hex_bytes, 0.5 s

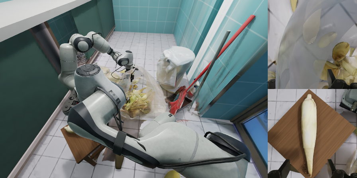R -226 534 257, -26 97 2, 7 0 100, 70. L -52 877 942, 0 100 -9, 65 -7 -76, 70. Camera 983, 0 74 67, 100 0 0

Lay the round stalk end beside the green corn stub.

80080080080080080035671D98084F83383A814344
